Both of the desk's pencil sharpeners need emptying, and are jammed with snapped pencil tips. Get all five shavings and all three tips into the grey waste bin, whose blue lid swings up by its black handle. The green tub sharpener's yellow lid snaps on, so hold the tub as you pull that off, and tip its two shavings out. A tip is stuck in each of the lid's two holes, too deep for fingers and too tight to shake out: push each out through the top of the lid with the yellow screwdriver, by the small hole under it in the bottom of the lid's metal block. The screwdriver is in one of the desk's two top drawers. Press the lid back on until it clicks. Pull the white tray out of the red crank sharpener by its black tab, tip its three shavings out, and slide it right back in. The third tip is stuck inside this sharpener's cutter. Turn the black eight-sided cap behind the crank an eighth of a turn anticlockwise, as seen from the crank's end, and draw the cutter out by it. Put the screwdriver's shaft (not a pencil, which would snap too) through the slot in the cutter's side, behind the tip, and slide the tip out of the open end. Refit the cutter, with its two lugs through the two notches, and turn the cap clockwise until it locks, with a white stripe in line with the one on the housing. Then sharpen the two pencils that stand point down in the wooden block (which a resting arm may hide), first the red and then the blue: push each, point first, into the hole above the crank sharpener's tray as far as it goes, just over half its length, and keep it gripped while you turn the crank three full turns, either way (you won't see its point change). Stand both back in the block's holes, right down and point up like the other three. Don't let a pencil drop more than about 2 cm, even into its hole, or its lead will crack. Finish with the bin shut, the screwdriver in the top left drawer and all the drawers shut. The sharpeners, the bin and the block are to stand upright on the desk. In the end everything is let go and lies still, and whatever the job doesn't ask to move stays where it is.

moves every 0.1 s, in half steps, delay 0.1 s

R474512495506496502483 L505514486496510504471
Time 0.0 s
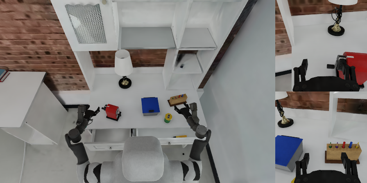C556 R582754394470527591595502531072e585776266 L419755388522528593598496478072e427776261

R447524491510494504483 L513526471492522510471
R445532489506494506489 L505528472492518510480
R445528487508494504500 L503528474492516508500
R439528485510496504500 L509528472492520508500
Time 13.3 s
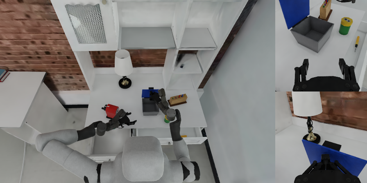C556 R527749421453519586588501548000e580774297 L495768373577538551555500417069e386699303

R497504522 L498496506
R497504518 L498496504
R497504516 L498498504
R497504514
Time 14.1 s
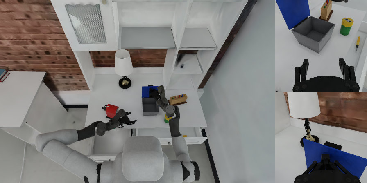C556 R527749427453519586588501548000e579773302 L494768374577538552556500417069e386699303

hold
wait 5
R511498479 L474490491
R522494461 L445480485
R524494463 L445484489
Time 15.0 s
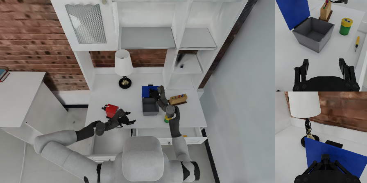C556 R527749425453519586588501548000e580773300 L491766373577537551555500417069e384700299

R523502471500500498540 L447482489
R523510473500498498540 L441480481
R527514475498498498540 L433478483
R536520466498498498540 L433476485
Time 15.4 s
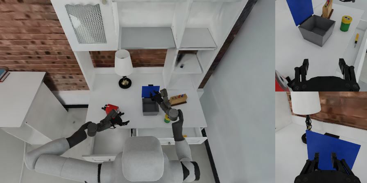C556 R532750419452520585587500549035e584774294 L480763369577538551555500416069e379704282

R544526456498496498530 L431476485
R548532454496496498517 L433474487
R548530454496496496505 L437474489
R550526450 L439476491
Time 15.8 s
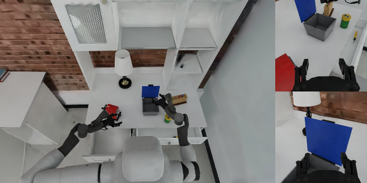C556 R539755411449522583585500552071e590774285 L467758365577538551555500416069e378714263

R550526450498498496500 L441480491
R548528450496496496500 L464488496
R550528450496496496500 L486498501
R550528450496496496500
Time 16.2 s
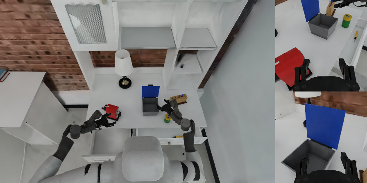C556 R549761401447525581584499554071e597772273 L458755364577537552556500417069e380720254

R548532448496496496500 L500504498
R548532448496496496500 L500504498
R546534450496496498500 L500504498
R544536452496496496500 L500504498
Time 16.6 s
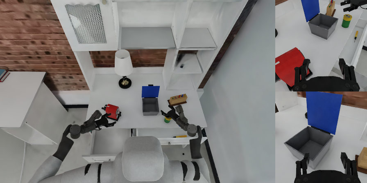C556 R557767391445528579582499558071e602768262 L458755364577537552556500417069e380720254

R544542452494496496500 L500504498
R544544454494496496500
R542548458494496496500
R536550462496496496500
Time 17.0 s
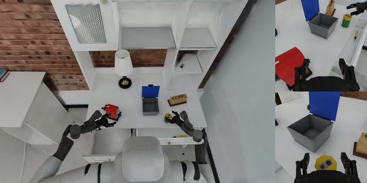C556 R565774381442531576579499561071e604763252 L458755364577537552556500417069e380720254

R532546466496498498500e497490472
R525536475496498498500
R517530483
R513526485496498498500
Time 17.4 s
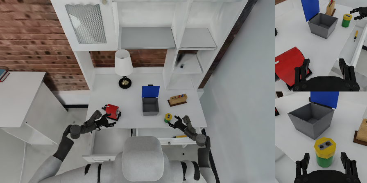C556 R570782376441533574578499563071e604761247 L458755364577537552556500417069e380720254

R511526487
R512520491
R508516492
R506514492
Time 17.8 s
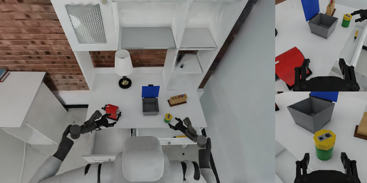C556 R572786374441535573577500563071e604760246 L458755364577537552556500417069e380720254

R506514494498498500500
R508514494
R508512494
R504506496
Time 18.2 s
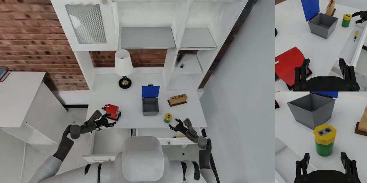C556 R573789372440535572577500564071e604760246 L458755364577537552556500417069e380720254

R502504498
hold
hold
Le506528498
Le514556493
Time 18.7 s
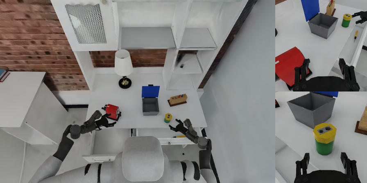C556 R573790372440535572577500564071e604760245 L458755364577538552556500417069e381721254

L502492502e520570493
L504490504e524572497
L504490504e526572499
L504490504e530570503
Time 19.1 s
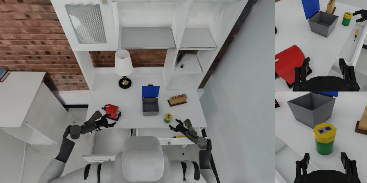C556 R573790372440535572577500564071e604760245 L458756363576539552556500417069e385733252

L502490504e532568504
L502492502e536566506
L502492502e539564510
L504492502e541562512
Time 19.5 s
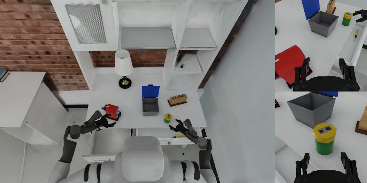C556 R573790372440535572577500564071e604760245 L458756364576539552556500417069e391747252

L504490502e539554514
L504492502
L502492502
hold
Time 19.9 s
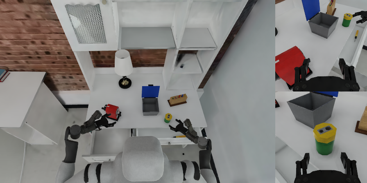C556 R573790372440535572577500564071e604760245 L458755364577538552556500417069e397755254

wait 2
L530504505500504500500
L559512509
L558512507500504498500
L560510507500506498500
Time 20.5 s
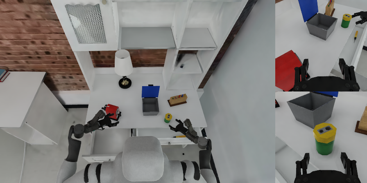C556 R573790372440535572577500564071e604760245 L465757365577538551555500416069e398757257

L567512511
L577512510500506498500
L550506504
L548506506
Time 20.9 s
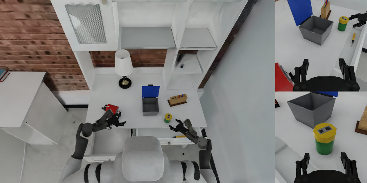C556 R573790372440535572577500564071e604760245 L477759367579537548552499415069e400760263

L559512511502502500500
L576510506502506498500
L550506504
L548506506
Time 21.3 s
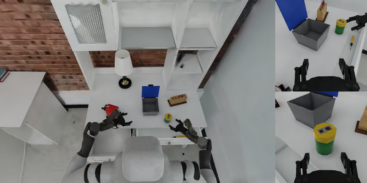C556 R573790372440535572577500564071e604760245 L488761368580536547551499414069e404764268

L561512511500502500500
L576510508
L548506506
L548506504500504498500
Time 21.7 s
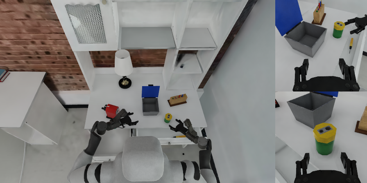C556 R573790372440535572577500564071e604760245 L500763370581536546550499413069e409768274

L559512509500504500500
L574512506
L548506504
L550506504500504500500
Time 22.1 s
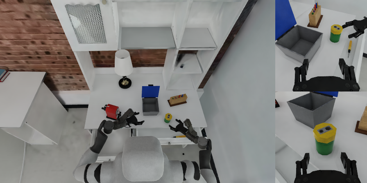C556 R573790372440535572577500564071e604760245 L511765371582536545548499412069e415771280

L561510509
L576510506500504500500
L548506504
L546508506
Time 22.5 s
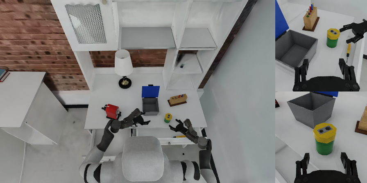C556 R573790372440535572577500564071e604760245 L522767373583536543546500411069e422773285

L559512509500502500500
L576512504
L548506504
L550506504500504502500
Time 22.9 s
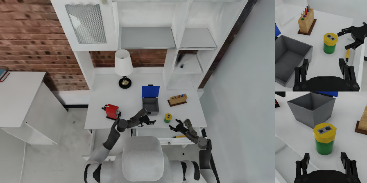C556 R573790372440535572577500564071e604760245 L533769374583536542545499411069e429775290

L556510507
L564510505
L548508504500502500500
L540506504
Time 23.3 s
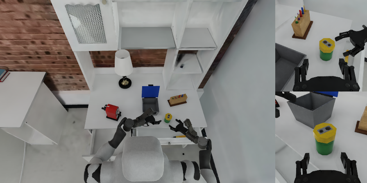C556 R573790372440535572577500564071e604760245 L544771375583537541544500410069e436775294

L534504504500502500500
L530504503
L522504503
L518504501
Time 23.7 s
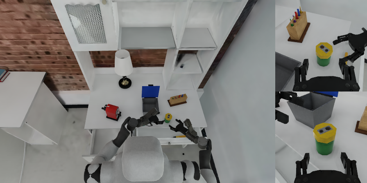C556 R573790372440535572577500564071e604760245 L550772376584537540543500410069e441775296

L518502501e501494516
L516502503e499492518
L514504503500502502500
L512506501
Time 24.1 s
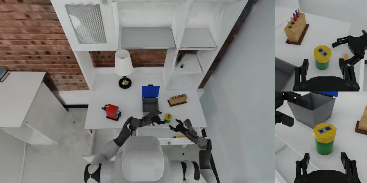C556 R573790372440535572577500564071e604760245 L553772376584537540543500410069e442775298

L510500500
L506500500
hold
hold
